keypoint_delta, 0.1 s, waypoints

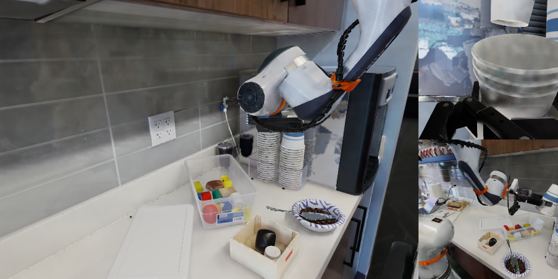R 270 146 826, 54 17 82, -84 11 53, 78. Camera 512, -1 32 95, 100 4 0

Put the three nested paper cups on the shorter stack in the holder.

R528546543493431505500413502
